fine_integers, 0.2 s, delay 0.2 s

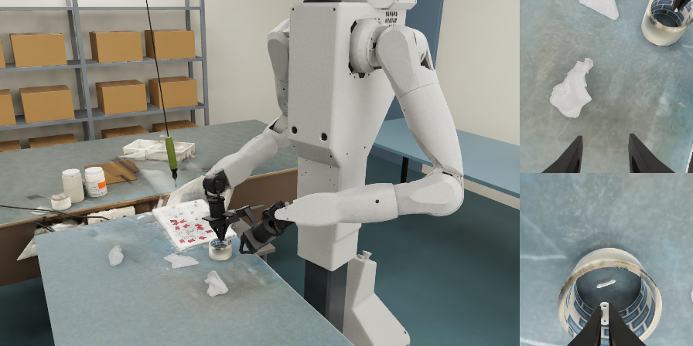R 263 -292 71, 1 18 -98, 100 -9 -1, 6. L 360 -59 160, 6 -66 -75, -100 -9 -1, 34. Base. Head -55 55. Camera 1243 872 882, -67 -66 -34, -70 71 0
26332,-29180,7108,-22214,-20317,-1876,575,35989,-5898,16012,18823,-17325,7256,3424,0,0,0,-9605,9670

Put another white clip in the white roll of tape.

26560,-29907,3752,-22405,-20217,-1809,0,35977,-5915,15998,18828,-17333,7238,3442,-1,0,2,-9597,9677
